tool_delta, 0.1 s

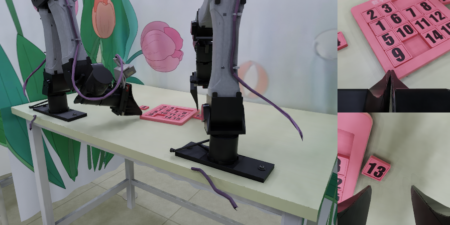R 121 250 870, 7 98 21, 99 -5 -9, 51. L -98 268 869, 80 24 54, 55 2 -83, 0. Camera 295, 0 30 95, 100 0 0

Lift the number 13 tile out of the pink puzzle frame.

R499492499509498473500 L471503495491487507500
